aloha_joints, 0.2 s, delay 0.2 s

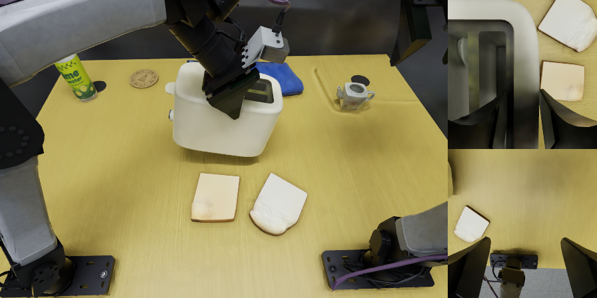R joints -10 86 110 -88 -6 -11, 275 -347 316, 44 3 -90, 4 -100 -2, 87. L joints -44 114 111 -64 29 42, 278 -41 201, -8 -60 -80, -100 6 5, 36. Camera -81 -9 557, 58 -1 -82, -2 -100 0
[-0.767, 1.983, 1.942, -1.111, 0.500, 0.737, 0.41, -0.183, 1.508, 1.924, -1.539, -0.112, -0.187, 1.00]

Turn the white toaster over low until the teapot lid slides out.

[-0.777, 1.913, 1.889, -0.967, 0.474, 0.759, 0.00, -0.183, 1.508, 1.924, -1.539, -0.112, -0.187, 1.00]
